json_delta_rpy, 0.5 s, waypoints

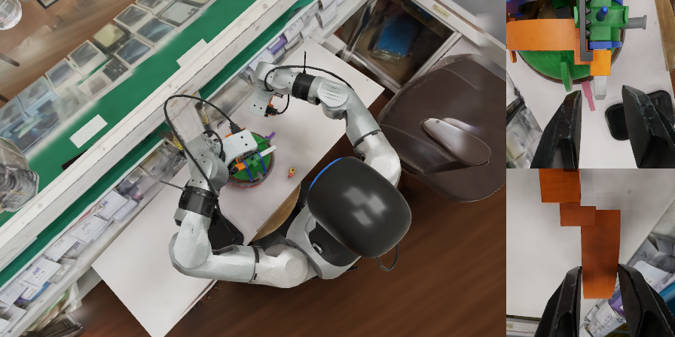R 382 -189 66, 10 -25 -96, 92 39 0, 25. L 257 71 191, -11 -25 -96, -97 23 6, 27. Camera 82 155 919, 18 -16 -97, -67 -74 0

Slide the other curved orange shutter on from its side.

{"right": {"position": {"x": 2.1, "y": 1.0, "z": 4.0}, "rotation": {"roll": 0.6, "pitch": -0.2, "yaw": -0.4}, "grip": 0.00}, "left": {"position": {"x": 0.0, "y": 0.1, "z": 0.0}, "grip": 0.32}}
